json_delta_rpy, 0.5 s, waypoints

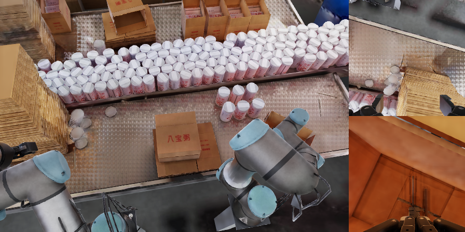R 266 -527 38, -7 0 -100, 33 94 -3, 1. L 219 510 512, 36 10 -93, -27 96 0, 87. Camera -116 70 1254, 47 -8 -88, -16 -99 0

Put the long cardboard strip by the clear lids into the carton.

{"right": {"position": {"x": 6.4, "y": 0.6, "z": 84.6}, "rotation": {"roll": 0.1, "pitch": 0.0, "yaw": 0.0}, "grip": 0.19}, "left": {"position": {"x": 0.1, "y": 0.0, "z": 0.2}, "rotation": {"roll": 0.0, "pitch": 0.0, "yaw": 0.1}}}
